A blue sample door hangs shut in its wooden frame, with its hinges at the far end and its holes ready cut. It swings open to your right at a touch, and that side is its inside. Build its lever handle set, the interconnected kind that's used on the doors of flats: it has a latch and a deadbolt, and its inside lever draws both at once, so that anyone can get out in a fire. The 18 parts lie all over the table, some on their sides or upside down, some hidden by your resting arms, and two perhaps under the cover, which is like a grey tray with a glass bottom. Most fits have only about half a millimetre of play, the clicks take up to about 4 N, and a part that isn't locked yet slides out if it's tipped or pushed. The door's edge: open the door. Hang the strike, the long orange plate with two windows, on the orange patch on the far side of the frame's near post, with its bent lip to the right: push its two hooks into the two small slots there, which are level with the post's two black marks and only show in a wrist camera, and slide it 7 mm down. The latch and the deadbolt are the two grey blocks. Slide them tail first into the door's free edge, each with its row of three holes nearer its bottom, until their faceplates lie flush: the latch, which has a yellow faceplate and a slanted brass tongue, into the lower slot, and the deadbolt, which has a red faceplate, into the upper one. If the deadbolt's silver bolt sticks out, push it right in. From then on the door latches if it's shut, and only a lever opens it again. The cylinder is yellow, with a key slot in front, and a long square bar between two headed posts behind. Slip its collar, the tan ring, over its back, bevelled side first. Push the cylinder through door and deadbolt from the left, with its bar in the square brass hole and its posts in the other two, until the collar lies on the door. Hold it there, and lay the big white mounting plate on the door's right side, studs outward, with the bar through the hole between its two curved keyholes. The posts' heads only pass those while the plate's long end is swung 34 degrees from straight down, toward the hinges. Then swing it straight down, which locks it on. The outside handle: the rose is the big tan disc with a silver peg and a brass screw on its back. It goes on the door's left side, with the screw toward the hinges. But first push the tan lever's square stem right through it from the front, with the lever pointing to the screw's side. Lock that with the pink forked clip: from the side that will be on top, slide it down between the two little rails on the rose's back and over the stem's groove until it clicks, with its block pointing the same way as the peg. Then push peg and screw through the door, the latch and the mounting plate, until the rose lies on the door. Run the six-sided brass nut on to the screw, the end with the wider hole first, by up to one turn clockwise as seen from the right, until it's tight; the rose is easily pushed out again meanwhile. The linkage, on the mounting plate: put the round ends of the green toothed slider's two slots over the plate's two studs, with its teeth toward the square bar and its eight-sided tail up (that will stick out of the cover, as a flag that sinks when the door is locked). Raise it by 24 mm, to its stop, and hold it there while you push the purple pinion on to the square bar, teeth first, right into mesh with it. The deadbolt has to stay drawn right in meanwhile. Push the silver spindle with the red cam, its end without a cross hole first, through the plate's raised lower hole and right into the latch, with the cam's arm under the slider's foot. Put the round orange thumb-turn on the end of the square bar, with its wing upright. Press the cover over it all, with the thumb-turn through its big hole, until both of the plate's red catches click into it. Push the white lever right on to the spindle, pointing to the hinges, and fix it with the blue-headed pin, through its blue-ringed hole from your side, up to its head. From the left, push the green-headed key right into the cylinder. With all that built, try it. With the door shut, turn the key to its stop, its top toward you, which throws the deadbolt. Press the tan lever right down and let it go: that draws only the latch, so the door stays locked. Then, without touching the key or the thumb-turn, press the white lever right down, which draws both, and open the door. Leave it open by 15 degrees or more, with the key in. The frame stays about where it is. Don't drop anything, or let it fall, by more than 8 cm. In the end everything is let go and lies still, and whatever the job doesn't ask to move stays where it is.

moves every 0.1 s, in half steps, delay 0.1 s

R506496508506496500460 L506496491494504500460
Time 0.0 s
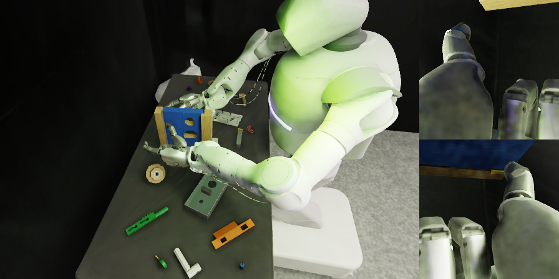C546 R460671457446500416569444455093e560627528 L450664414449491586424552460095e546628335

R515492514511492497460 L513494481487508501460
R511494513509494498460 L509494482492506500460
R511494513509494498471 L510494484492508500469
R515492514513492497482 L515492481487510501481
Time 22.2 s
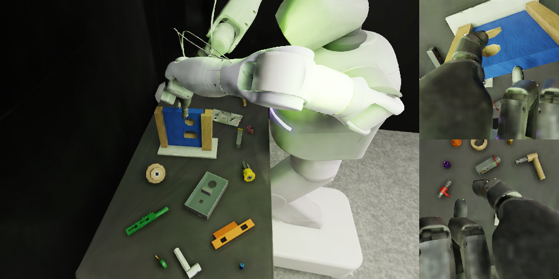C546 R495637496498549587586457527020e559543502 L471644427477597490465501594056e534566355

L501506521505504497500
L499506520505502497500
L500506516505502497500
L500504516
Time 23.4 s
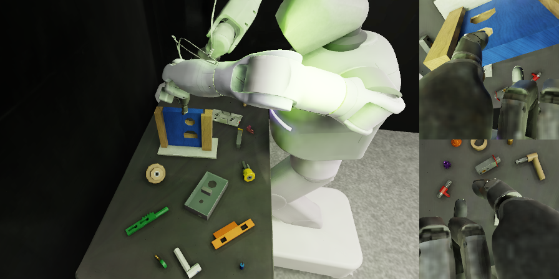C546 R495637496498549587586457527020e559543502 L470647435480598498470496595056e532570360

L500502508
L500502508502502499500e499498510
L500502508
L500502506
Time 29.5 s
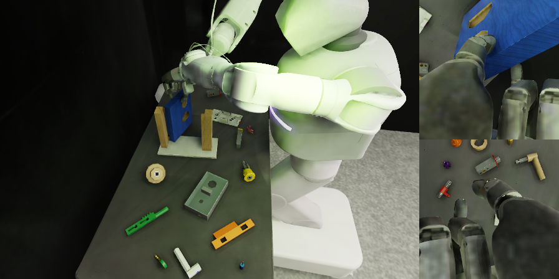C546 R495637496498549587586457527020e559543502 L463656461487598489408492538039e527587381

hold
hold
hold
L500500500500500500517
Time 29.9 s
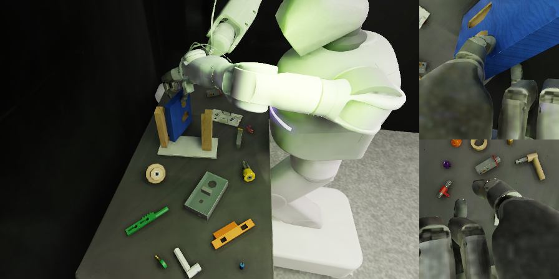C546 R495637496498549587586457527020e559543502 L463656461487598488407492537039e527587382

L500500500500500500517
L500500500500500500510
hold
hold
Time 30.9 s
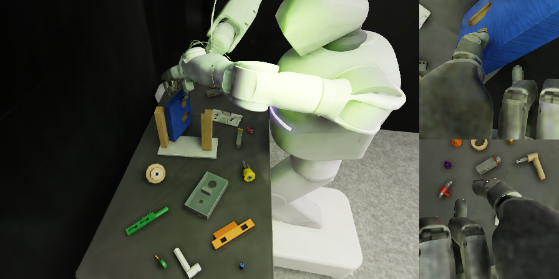C546 R495637496498549587586457527020e559543502 L463654461487598488407492537054e527586382

R498504499 L500500500
R498506499 L500500500
L504496501
L499492502
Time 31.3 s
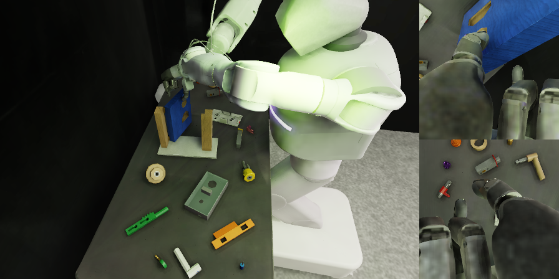C546 R495637497498549587586457527020e559543502 L463653461487598488407492537054e527586381

hold
hold
R508500510
R513500520
R512500524
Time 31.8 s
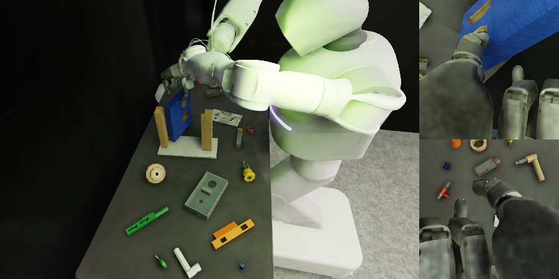C546 R495637497498549587586457527020e559543503 L463652461487598488407492537054e527585381

R513500522
R515500523499500502521
R515502523498500501521
R515502523498500501511
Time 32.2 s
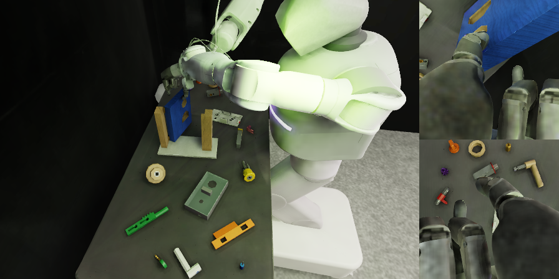C546 R499637502498549587586457527028e562542506 L463652461487598488407492537054e527585381

R515502523498502501500
R511502520
R512508503489504501500 L501506498498502499500
R513516491483506502500 L501510498e497516495
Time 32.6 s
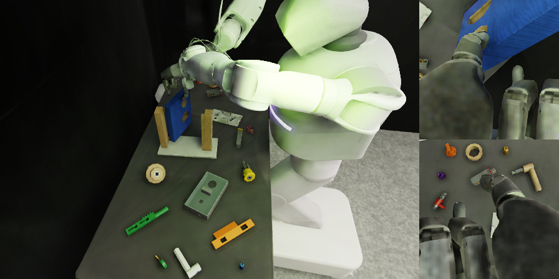C546 R502638507499552585587458527038e566542511 L463653461487598488407492537054e527586381

R514520487481508503500 L500512500500504500500e498518493
R508512492487504501500 L501510498
R507512489487504501500e504520532 L500508500500504500500
R508516486482506504500e506526541 L500510500
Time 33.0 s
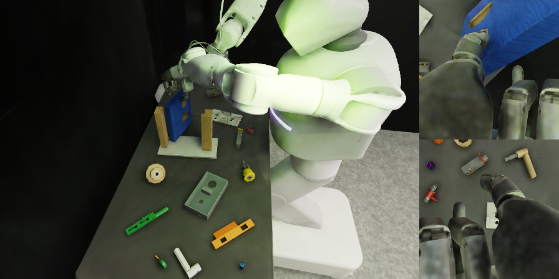C546 R504641505502561579588462527038e568544516 L463654461487598488408493539054e527588380

R512522485481508503500 L500512500499504502500
R510516486485506502500 L500510500
R510516486485506502500 L500504500500502500460
R510518484481508501500e508532539 L500500500500500500460
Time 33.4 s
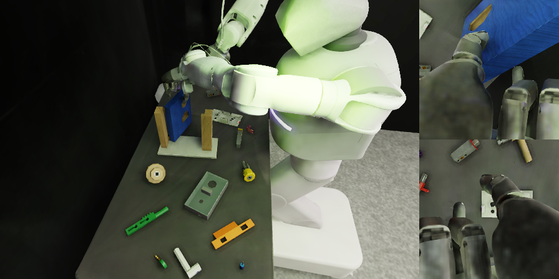C546 R506645502504570571590467527038e569549523 L463656461486598488409492542043e527588380

R511520482479508501500e511540546 L498500499500500500469
R509516488485506502500 L498500499500500500477e499512496
R509516488485508502500 L498500499500500500477e498514493
R510520484481508503500 L498500499499500502477
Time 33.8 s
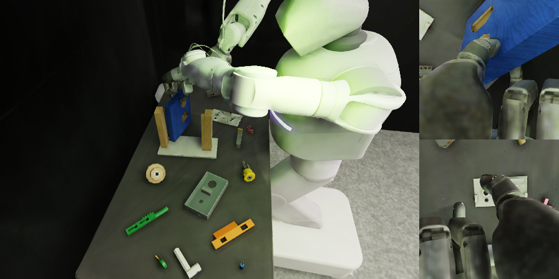C546 R509648499506579561592472526038e571555530 L463656461487598488409493542026e526589380

R513520483481508503500e514542539
R512516487485506502500e513542537
R509516488483506502500
R510518484481508503500
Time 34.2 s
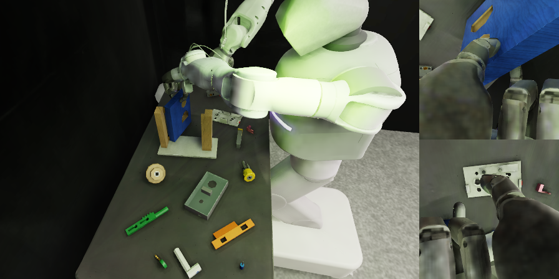C546 R511652495508586550594477525038e574561536 L463656461487598488410493542026e526590380

R512520485481508503500
R509516488485506502500
R509516488485508500500e514540524
R510520484481508501500e518548527 Le499512496
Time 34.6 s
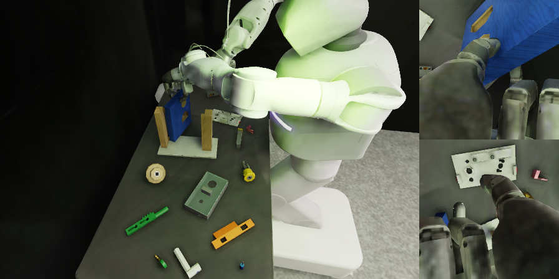C546 R513656492508592538596482523038e577567541 L463656461487598488410493542026e526590380

R512522485481508503500 Le499514496
R510516486485506502500
R509516488485506502500
R510518484481508501500
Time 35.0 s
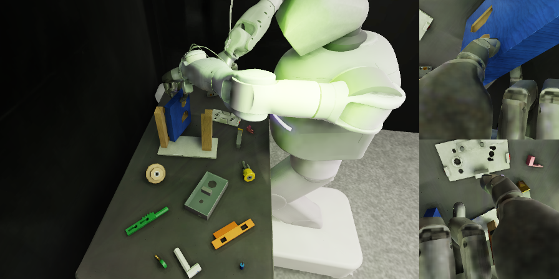C546 R515659489509596526597486520038e581574545 L463656461486598488410493542026e526592379

R512520485481508501500
R509516488485508502500
R509516488485508502500
R512518485482508504500
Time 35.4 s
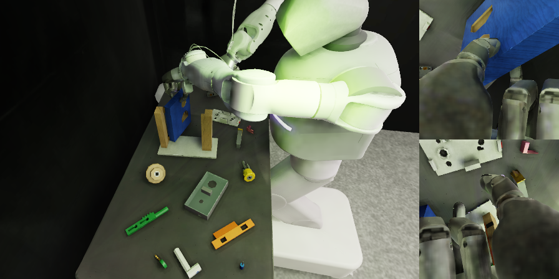C546 R517663486509599513598489516038e584579547 L463656461486598488410493542026e526592379

R512520485481508503500
R509516488485506502500
R510516486485506502500
R510518484481508501500 Le499512496
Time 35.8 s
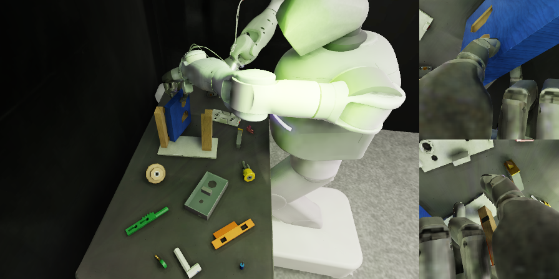C546 R519666483507600502599493512038e587583549 L463656461486598488410493542026e526592379

R512520485481508501500 Le499514496
R509516488485506502500
R509516488485506502500
R510520484482508504500
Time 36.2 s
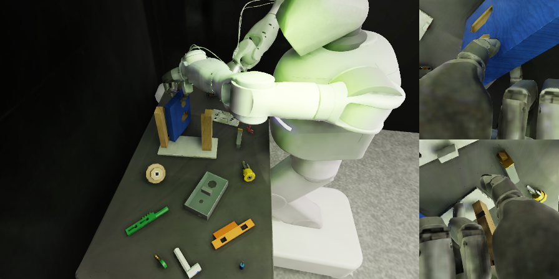C546 R522670480505599487600496507038e591588550 L463656461486598488410493542026e526594379

R513520483481508503500
R511516489485506502500
R509516488485506502500
R510520484481508501500
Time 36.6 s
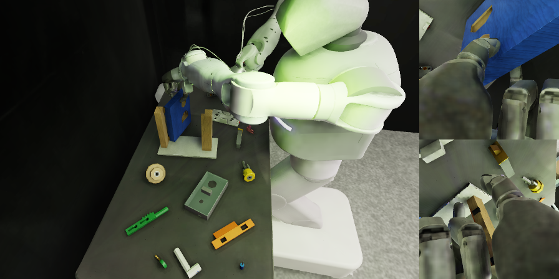C546 R524674477502597474600499502038e593591551 L463656461486598488410493542026e526594379

R512522485481508501500
R511516489485506502500
R512516487485506502500
R512518485483508502500
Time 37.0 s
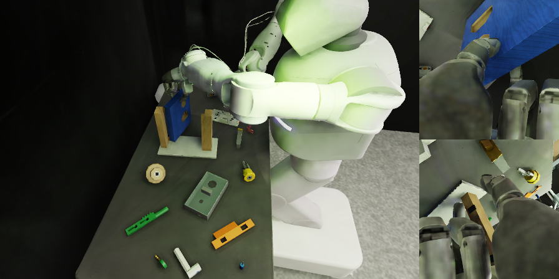C546 R526678474499593462600500497038e592592551 L463656461486598488410492542026e526594379

R512520485481508501500
R509518488485506502500 Le499512496
R512518487485506502500 Le499512496
R512518485483508502500
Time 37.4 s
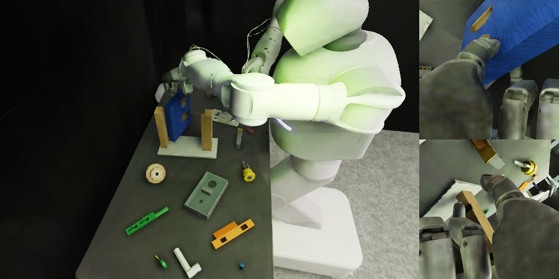C546 R528681471495587451600501492038e589593550 L463657461486598488410492542026e526595378

R513520483481508501500
R510518486485506500500
R511516489485506500500
R509514488485506502500e486522496
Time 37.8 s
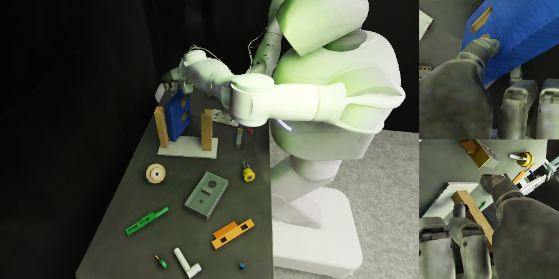C546 R530685468492581442599501487038e584595549 L463657461486598488410492542026e526595378

R509516488487506503500
R509514488487506501500
R509512490487504501500
R506508493494502500500
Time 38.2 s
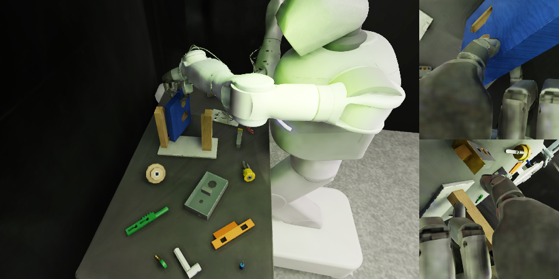C546 R532688465488575435598501482038e580599548 L463657461486598488410492542026e526595378

R503508495496502501500e510520503
R504508493491504502500e512524501
R508510494492504500500 Le499512496
R506508493494502500500 Le499512496
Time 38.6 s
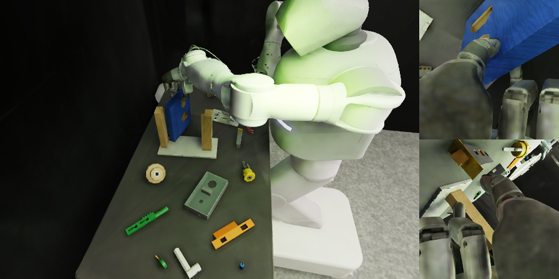C546 R533690464485570430598500479038e580603548 L463657461486598488410492542026e526595378

R505506495494502500500
R503506495494502500500e512520501
R503506495494502500500e516520502
R507508498496504501500
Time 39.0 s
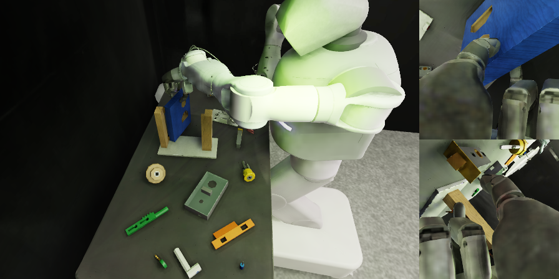C546 R534691462484567427598500478038e580606547 L463657461486598488410492542026e526597378

R503506497496504501500
R501504498
R501502498496500501500e514512502
R503504497e518516503
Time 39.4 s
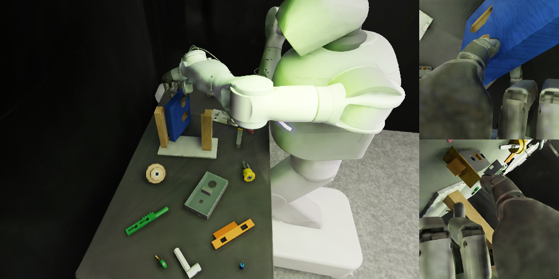C546 R535692462482564425597500476038e581608547 L463657461486598488410492542026e526597378

R507508498496502499500
R503506497496504501500
R503504495496502501500
R503504495494502500500
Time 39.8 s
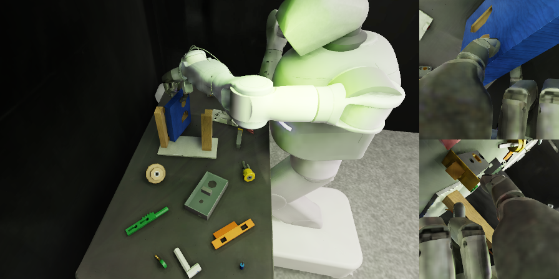C546 R535693461481562424597499475038e583611547 L463657461486598488410492542026e526597378

R503504497494502500500e515518500
R502504499e520514501 Le501512498
R504504501 Le501512498
hold
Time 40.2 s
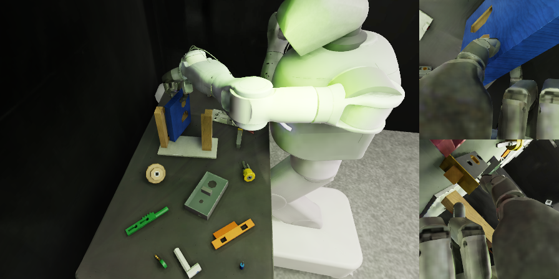C546 R536694460480559422597499474038e584614547 L463657461486598488410492542026e526598378

hold
hold
R498506491
R497514481
R498510485
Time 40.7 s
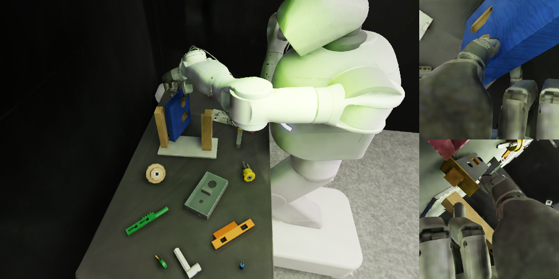C546 R536695459480559422597499474038e584615546 L463657461486598488410492542026e526598378

R498510485
R497514481e506526493
R500508485e516522496
R503512488
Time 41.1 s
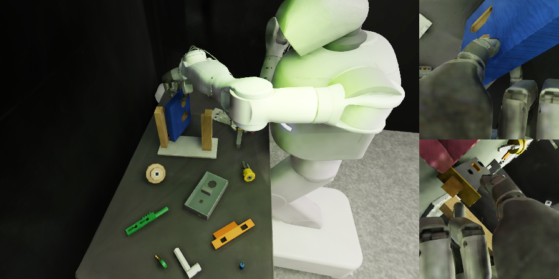C546 R535697456480559422597499474038e582618545 L463657461486598488410492542026e526598378

R498512485
R498510485
R500504494500502500491e515514498
R500502500500502500491e524512502
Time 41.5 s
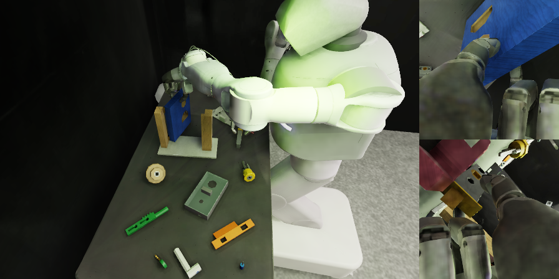C546 R535699453480559422597499474038e581621543 L463657461486598488410492542026e526598378

R501504502500500500491
hold
R500500500500500500473
R500500500500500500475
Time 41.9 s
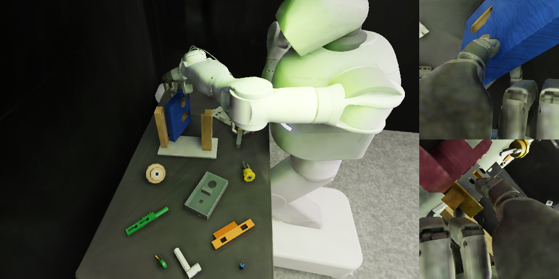C546 R535699453479559422596499474022e584623543 L463657461486598488410492542026e526598378

R500502500500500500485
R500500500500500500485
R500500500500500500485
R500490500
R500478500
R500472500e524488511
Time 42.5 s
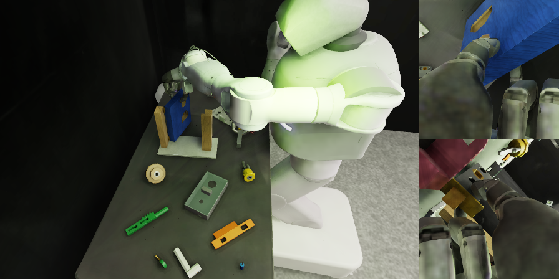C546 R535698453480559422596499474018e585622544 L463657461486598488410492542026e526598378

R500472500e528490512
R501476502
R499474502
R499472502
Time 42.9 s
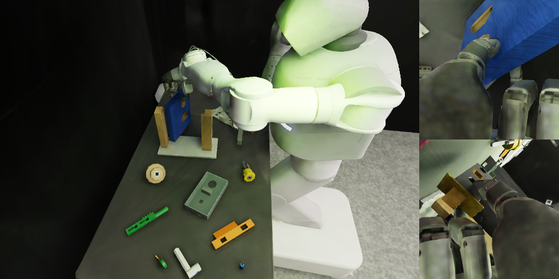C546 R535692453480559422596499474018e589620546 L463657461486598488410492542026e526598378

R500484500
R500496500
hold
hold
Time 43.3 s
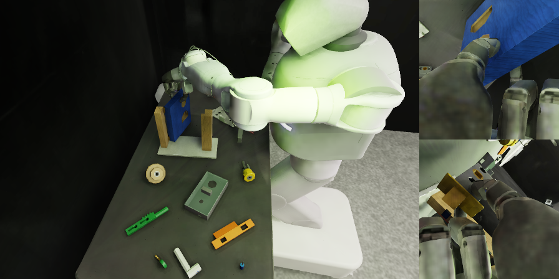C546 R535689453479559422596499474018e590618547 L463657461486598488410492542026e526598378

R492490506
R486482513500502500490
R486484513
R486494515500502500490
R481498518498504501490
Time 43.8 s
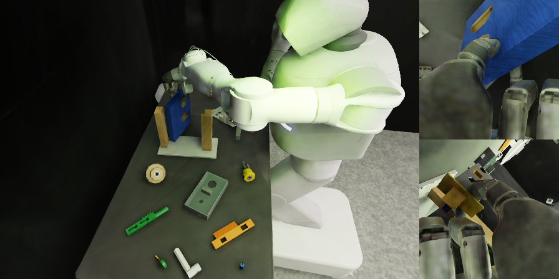C546 R533687455479559422596499473018e591616548 L463657461486598488410492542026e526598378

R478498519
R480498520500504500490
R480498522
R480498520498504499490
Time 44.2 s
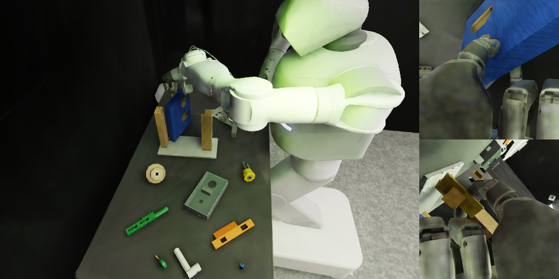C546 R529687458477559422596499471018e591615548 L463657461486598488410492542026e526598378

R480498520e510504501
R478500519499504502490e510504501
R482502520
R480498520498504501490
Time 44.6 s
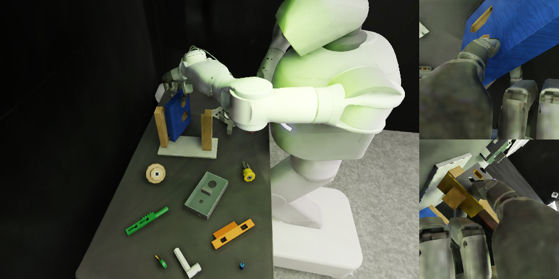C546 R524686463474558423595499468018e592615548 L463657461486598488410492542026e526598378

R478498519
R478498519498504499490
R478498521
R486498515499502502490
